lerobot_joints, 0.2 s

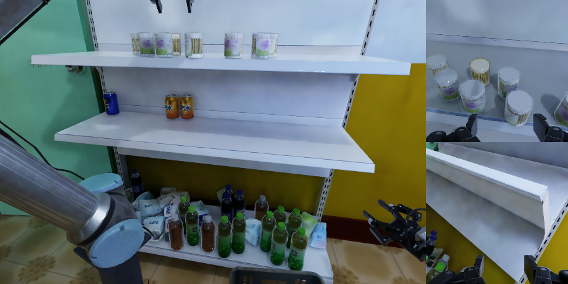R joints 81 -61 139 -86 31 -24, 484 -191 409, 63 77 7, 64 -57 51, 56. L joints -115 -56 -85 -93 127 -220, 260 394 988, 68 35 -65, 46 -89 0, 75. Camera -292 -57 908, 78 48 -40, 52 -86 -1
{"right_j1.pos": 81.4, "right_j2.pos": -61.0, "right_j3.pos": 139.3, "right_j4.pos": -85.7, "right_j5.pos": 31.0, "right_j6.pos": -24.1, "right_grip.pos": 64, "left_j1.pos": -115.5, "left_j2.pos": -56.2, "left_j3.pos": -84.9, "left_j4.pos": -93.1, "left_j5.pos": 127.4, "left_j6.pos": -219.9, "left_grip.pos": 86}

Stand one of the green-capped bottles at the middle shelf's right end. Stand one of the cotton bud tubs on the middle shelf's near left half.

{"right_j1.pos": 103.6, "right_j2.pos": -46.7, "right_j3.pos": 133.9, "right_j4.pos": -85.5, "right_j5.pos": 65.3, "right_j6.pos": -13.0, "right_grip.pos": 63, "left_j1.pos": -115.3, "left_j2.pos": -56.4, "left_j3.pos": -84.6, "left_j4.pos": -93.3, "left_j5.pos": 127.3, "left_j6.pos": -219.9, "left_grip.pos": 86}
